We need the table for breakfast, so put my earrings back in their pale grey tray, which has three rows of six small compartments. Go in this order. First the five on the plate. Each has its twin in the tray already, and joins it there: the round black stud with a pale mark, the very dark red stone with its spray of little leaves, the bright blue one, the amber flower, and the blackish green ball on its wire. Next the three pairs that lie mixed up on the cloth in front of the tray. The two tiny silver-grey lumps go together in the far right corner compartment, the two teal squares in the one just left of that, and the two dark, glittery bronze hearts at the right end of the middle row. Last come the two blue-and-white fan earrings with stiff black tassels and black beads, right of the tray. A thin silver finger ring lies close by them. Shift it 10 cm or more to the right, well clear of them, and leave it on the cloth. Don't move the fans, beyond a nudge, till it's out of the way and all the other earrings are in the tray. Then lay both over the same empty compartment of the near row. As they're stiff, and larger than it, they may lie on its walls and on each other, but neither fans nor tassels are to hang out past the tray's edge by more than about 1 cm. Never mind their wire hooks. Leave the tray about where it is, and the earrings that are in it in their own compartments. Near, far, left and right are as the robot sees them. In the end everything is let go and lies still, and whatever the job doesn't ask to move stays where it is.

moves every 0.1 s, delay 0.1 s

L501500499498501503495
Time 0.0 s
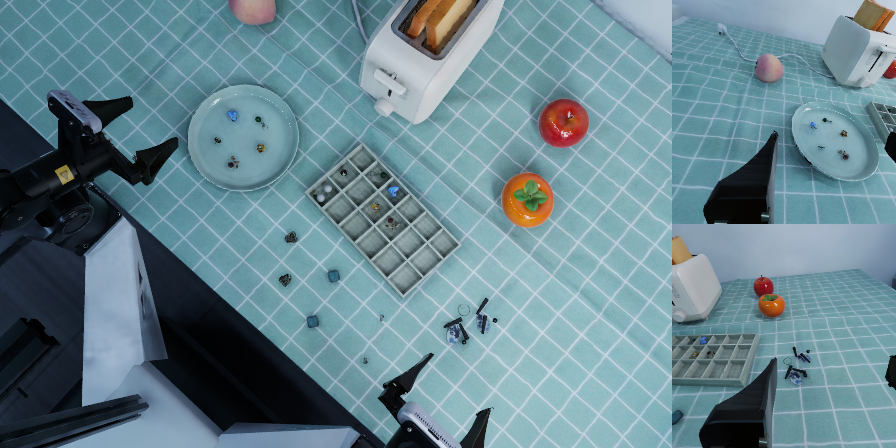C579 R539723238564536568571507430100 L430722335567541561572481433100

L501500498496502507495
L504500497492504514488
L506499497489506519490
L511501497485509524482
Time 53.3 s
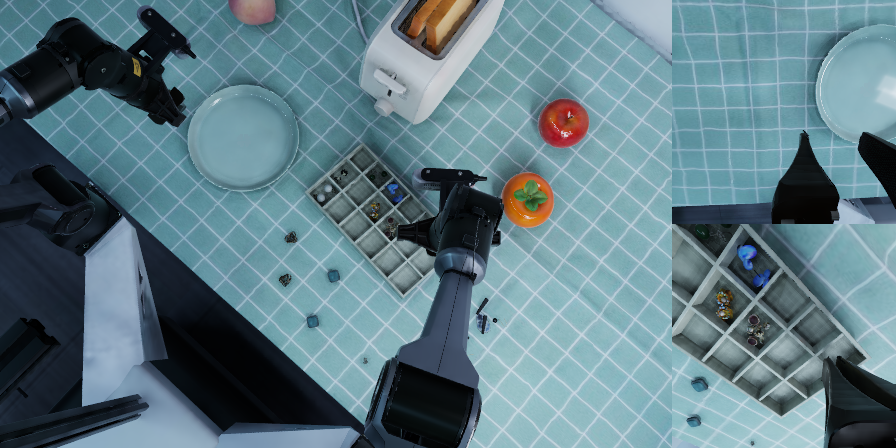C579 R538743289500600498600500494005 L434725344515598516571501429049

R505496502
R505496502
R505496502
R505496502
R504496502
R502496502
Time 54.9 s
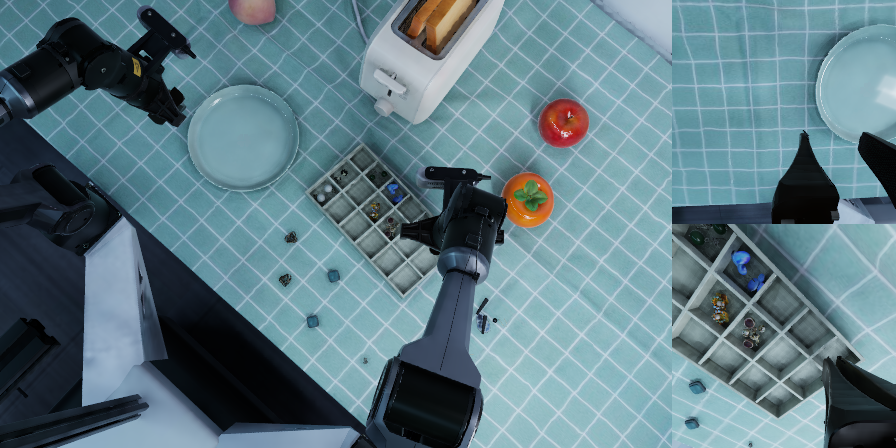C579 R539743289500600498600500493005 L434725344515598516571501429049

R501505502
R501504502
R501503501500499500514
R501503501500499500507
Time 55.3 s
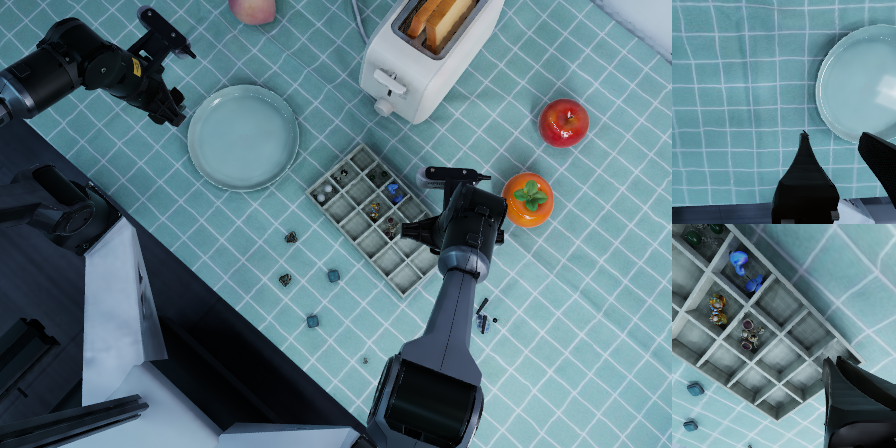C579 R539743290500600498600500493007 L434725344515598516571501429049

R501503501
R500502501
hold
hold
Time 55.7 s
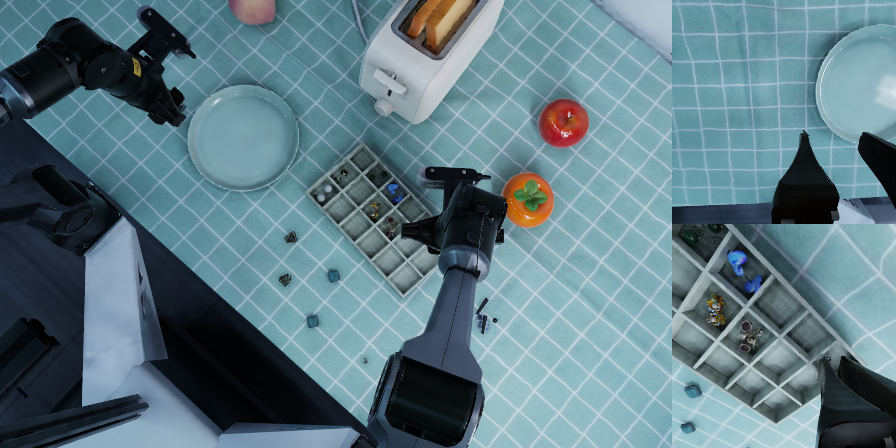C579 R539744290500600498600500494012 L434725344515598516571501429049

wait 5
R499492498
R498484496
R487482479
R477481463
R465488444499499500509
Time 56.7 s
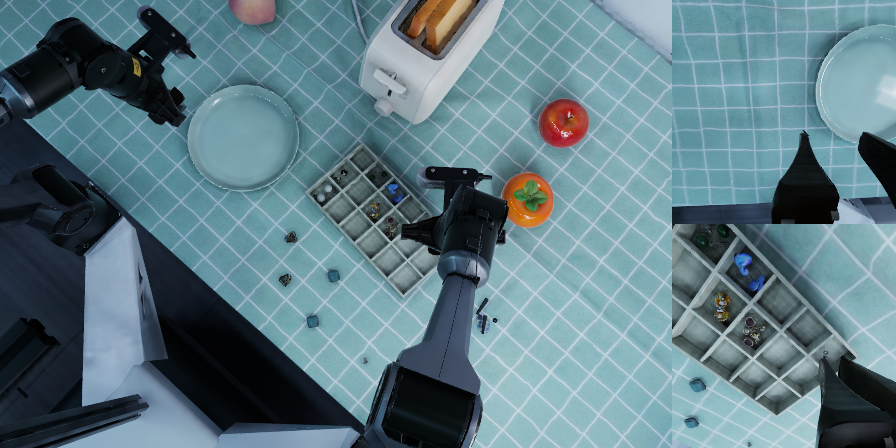C579 R538740288501600500600499494012 L434725344515598516571501429049

R458494435498499500509
R455500432499499500510
R457503433500499500506
R461508438
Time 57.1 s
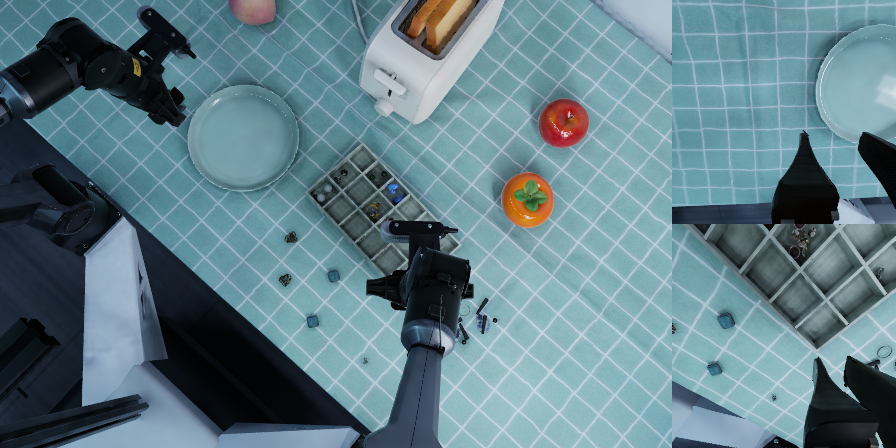C579 R524737267500600498600500496024 L434725344515598516571501429049

R464511443
R471514453
R477516461
R485516474
